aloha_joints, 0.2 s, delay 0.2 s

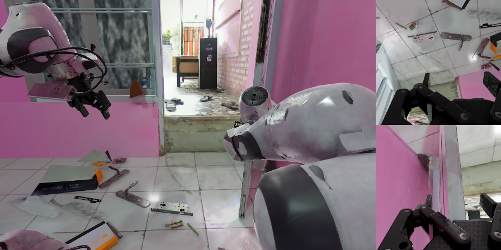R joints -25 -18 39 -127 -15 162 30, 628 -137 497, 79 -3 -62, 4 100 0, 80. L joints -2 -54 9 -123 5 96 4, 321 384 610, 44 0 -90, -1 100 0, 88. Camera -187 -122 798, 90 31 -32, 32 -95 0
[-0.029, -0.940, 0.166, -2.153, 0.080, 1.680, 0.065, 1.00, -0.444, -0.317, 0.680, -2.211, -0.262, 2.823, 0.523, 0.91]

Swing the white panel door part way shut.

[-0.029, -0.940, 0.166, -2.153, 0.080, 1.680, 0.065, 1.00, -0.568, -0.181, 0.794, -2.073, -0.415, 2.792, 0.628, 0.31]
